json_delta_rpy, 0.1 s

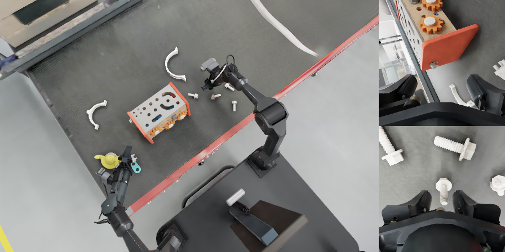R 449 -344 50, 33 -1 -94, 5 100 1, 32. L 383 186 171, 65 -60 -47, -19 46 -87, 71. Camera 165 47 1021, 18 -15 -97, -64 -77 1

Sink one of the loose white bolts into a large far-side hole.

{"right": {"grip": 0.38}, "left": {"grip": 0.84}}
